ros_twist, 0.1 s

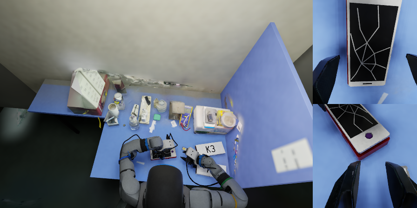R 220 -118 59, 32 72 -62, 91 -41 0, 30. L 230 15 56, -5 -19 -98, -96 -26 10, 81. Camera 6 42 1026, 50 2 -87, 8 -100 2

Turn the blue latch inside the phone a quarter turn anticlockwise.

right_twist: {linear: {x: 0.000, y: 0.000, z: 0.000}, angular: {x: 0.00, y: 0.00, z: 0.00}}
right_gripper: {position: 0.030}
left_twist: {linear: {x: -0.004, y: -0.018, z: 0.004}, angular: {x: 0.25, y: 0.02, z: -0.09}}
left_gripper: {position: 0.082}
